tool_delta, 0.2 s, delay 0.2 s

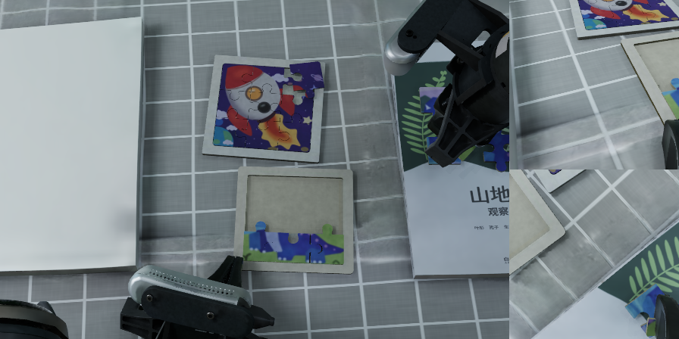R 159 653 360, -24 95 19, 62 -1 78, 6. L -30 698 235, 23 42 88, 96 1 -26, 0. Camera 711, -1 90 43, 100 2 0

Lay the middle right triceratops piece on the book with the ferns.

R451538492511498460496 L500500500500500500500
